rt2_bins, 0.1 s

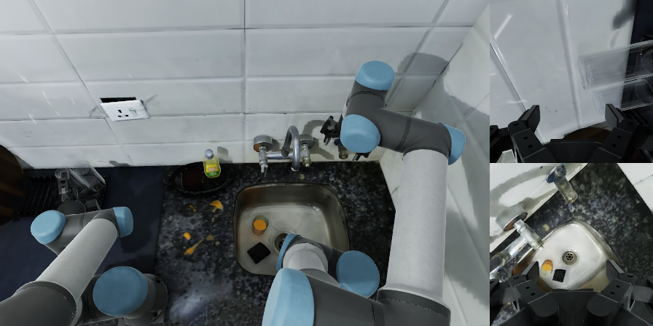R 332 -316 312, 1 -2 -100, -66 -75 1, 85. L 350 544 175, 93 35 -13, -18 12 -98, 80. Camera -137 -1 1042, 52 -3 -86, -6 -100 0

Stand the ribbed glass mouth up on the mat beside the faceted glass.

0 128 128 128 128 128 128 0 129 125 120 94 125 143 15
